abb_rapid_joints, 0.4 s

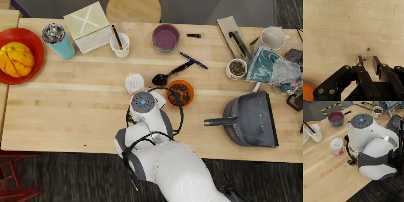R joints 9 15 11 -136 -4 152 22, 467 176 24, -2 1 -100, -1 100 1, 25. Camera 303 148 1130, 22 0 -98, -1 -100 0
MoveAbsJ [8.6,15.2,10.6,-136.4,-4.2,151.9,21.9], vmax, fine, tool0;
g_MoveTo 24.7;

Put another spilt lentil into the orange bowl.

MoveAbsJ [9.8,16.7,9.2,-136.2,-6.8,153.5,24.7], vmax, fine, tool0;
g_MoveTo 24.1;
